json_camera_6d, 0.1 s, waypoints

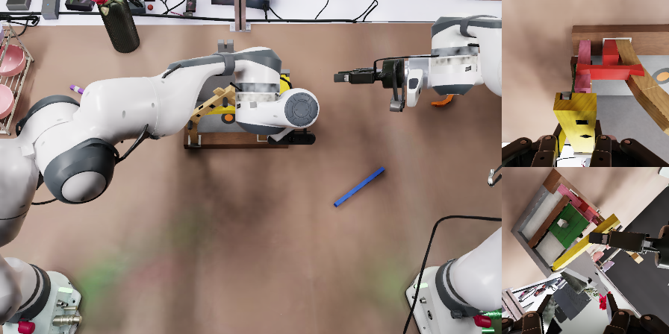R 244 -249 1133, -94 -2 35, -33 32 -89, 61. L 101 -177 1175, -1 -17 99, -100 0 -1, 33. Camera 1147, 1 -45 -89
{"right": {"position": [0.244, -0.249, 1.133], "rotation": [0.094, 0.947, 0.306, -0.335, 0.320, -0.886], "gripper": 0.061}, "left": {"position": [0.101, -0.177, 1.175], "rotation": [0.003, 0.985, 0.171, -1.000, 0.004, -0.010], "gripper": 0.033}}

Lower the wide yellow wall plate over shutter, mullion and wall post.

{"right": {"position": [0.244, -0.249, 1.132], "rotation": [0.097, 0.948, 0.304, -0.327, 0.319, -0.890], "gripper": 0.060}, "left": {"position": [0.103, -0.176, 1.176], "rotation": [0.009, 0.983, 0.183, -1.000, 0.010, -0.002], "gripper": 0.000}}
